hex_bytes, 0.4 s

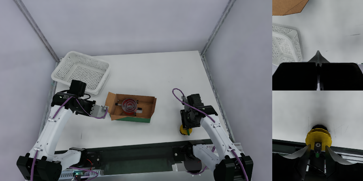R 298 887 245, -2 99 17, 99 0 12, 39. L -260 783 311, 24 95 19, -23 25 -94, 0. Camera 959, 0 88 48, 100 0 0

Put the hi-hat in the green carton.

800800800800800800A0F7F67E97FD8217FA816FFF
